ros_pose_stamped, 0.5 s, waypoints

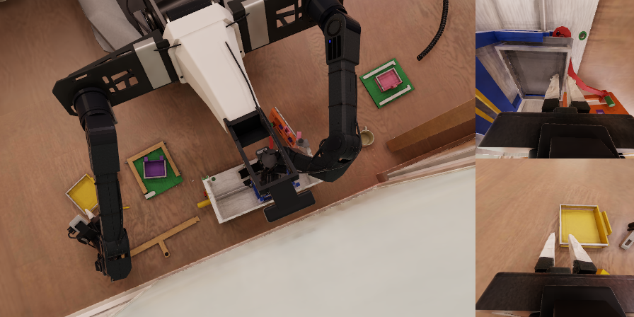R 97 -582 41, -81 -31 -50, -36 93 0, 22. L 207 50 87, 0 0 -100, -100 4 0, 11. Camera 328 -115 1494, -13 6 -99, 42 91 0
right_pose: {position: {x: 0.0969, y: -0.5818, z: 0.0411}, orientation: {x: 0.159, y: -0.851, z: 0.092, w: 0.492}}
right_gripper: {position: 0.0219}
left_pose: {position: {x: 0.2068, y: 0.0499, z: 0.0874}, orientation: {x: -0.692, y: 0.722, z: 0.002, w: 0.000}}
left_gripper: {position: 0.0106}

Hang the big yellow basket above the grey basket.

right_pose: {position: {x: 0.0969, y: -0.5814, z: 0.0408}, orientation: {x: 0.162, y: -0.851, z: 0.090, w: 0.492}}
left_pose: {position: {x: 0.2076, y: 0.0502, z: 0.1234}, orientation: {x: -0.689, y: 0.724, z: 0.004, w: -0.004}}
left_gripper: {position: 0.0094}
